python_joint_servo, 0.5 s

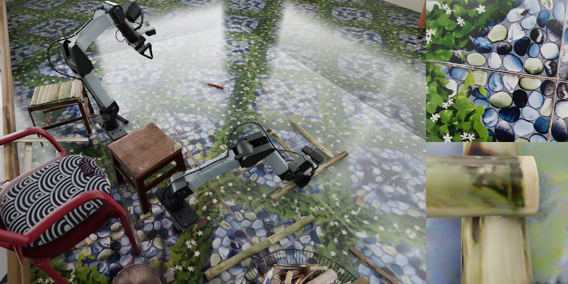R joints -20 160 103 11 -11 -9, 595 -475 29, 72 -6 -69, -11 -99 -2, 31. L joints 12 77 98 -84 6 12, 272 333 461, 46 0 -89, -1 -100 -1, 98. Camera -249 -813 1072, 45 55 -71, 77 -63 0
right.servo_j([-0.353, 2.785, 1.803, 0.198, -0.191, -0.155])
right.gripper.move(0.031)
left.servo_j([0.213, 1.339, 1.702, -1.467, 0.097, 0.209])
left.gripper.move(0.098)

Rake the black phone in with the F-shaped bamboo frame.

right.servo_j([-0.367, 2.611, 1.359, 0.472, -0.215, -0.193])
right.gripper.move(0.000)
